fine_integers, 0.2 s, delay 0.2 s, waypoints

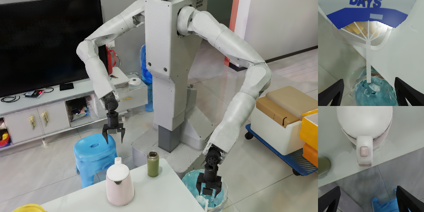R 591 65 276, 25 24 -94, 69 -72 0, 71. L 519 596 183, 19 8 -98, 38 -92 0, 67. Base. Camera 1333 936 1270, -65 -50 -56, -61 79 0
59082,6513,27575,-27577,-11054,-4849,7118,51868,59574,18321,-30227,-6027,-3104,6675,0,0,0

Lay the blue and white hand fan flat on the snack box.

done
